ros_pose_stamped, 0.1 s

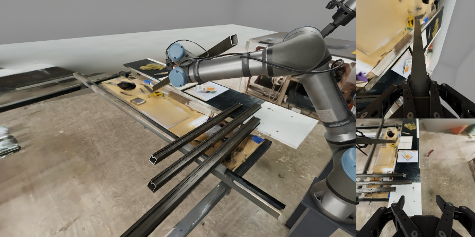R 368 -308 500, 48 2 -88, 1 -100 -1, 88. L 866 145 337, 47 -71 -53, 55 -24 80, 45. Camera 125 914 711, 60 -56 -57, -68 -73 0
right_pose: {position: {x: 0.3683, y: -0.3081, z: 0.4999}, orientation: {x: -0.969, y: -0.003, z: -0.248, w: 0.007}}
right_gripper: {position: 0.0876}
left_pose: {position: {x: 0.8661, y: 0.1449, z: 0.3374}, orientation: {x: 0.784, y: 0.388, z: 0.060, w: 0.481}}
left_gripper: {position: 0.0447}

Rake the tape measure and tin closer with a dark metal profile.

left_pose: {position: {x: 0.8537, y: 0.1524, z: 0.3506}, orientation: {x: 0.783, y: 0.391, z: 0.058, w: 0.480}}
left_gripper: {position: 0.0044}
